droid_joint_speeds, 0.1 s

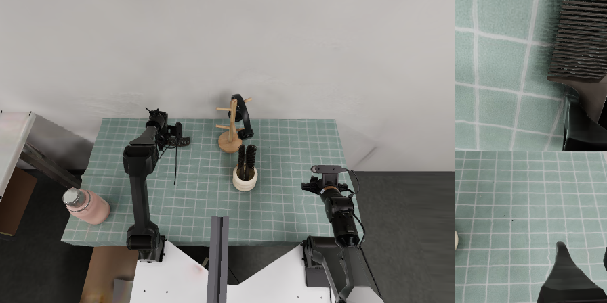R joints 0 42 -27 -1 35 1, 222 -298 244, 68 -5 -73, -1 -100 6, 33. L joints 0 137 -102 11 57 80, 471 339 20, 4 14 -99, -100 -8 -5, 19. Camera -131 20 1099, 47 1 -88, 3 -100 1

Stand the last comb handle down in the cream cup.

[0.00, 0.00, 0.00, 0.00, 0.00, 0.00, 0.66, -0.18, -0.89, 1.05, -0.28, -0.36, -0.21, 0.93]
